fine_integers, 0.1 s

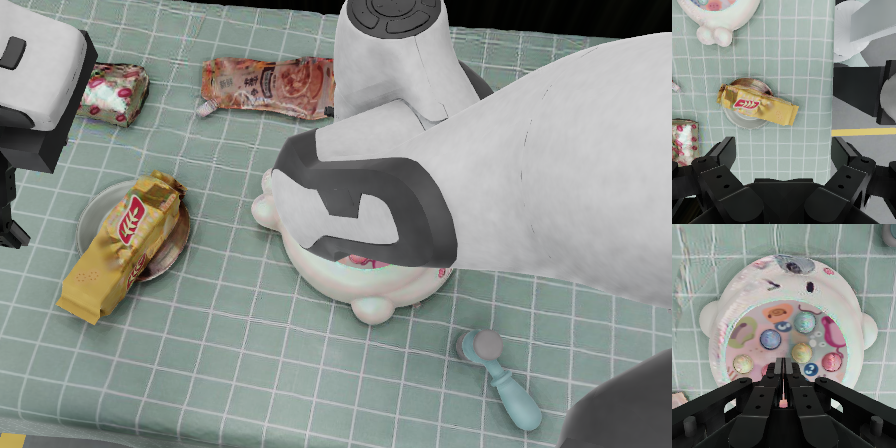R 482 -2 96, 2 0 -100, -100 -1 -2, 2. L 328 258 318, 0 1 -100, -100 -2 0, 85. Camera 115 -31 840, 40 8 -91, 19 -98 0
48152,-237,9557,-22238,22019,-200,154,32846,25830,31815,-22386,21981,162,8498

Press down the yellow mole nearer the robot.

45831,-473,8810,-22236,22224,80,1,32844,25831,31813,-22386,21981,163,8500
